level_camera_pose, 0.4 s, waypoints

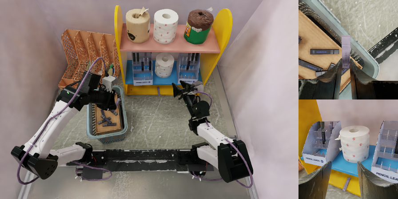R 175 693 515, -39 -29 87, 90 10 43, 46. L -152 709 379, 54 76 37, 79 -29 -54, 13. Camera 951, 3 86 51, 100 -3 0
R544673379461471587590510543046 L462677345554576537579471446013

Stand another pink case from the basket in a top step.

R533667364444460572577508564046 L471671345575557534559468426000
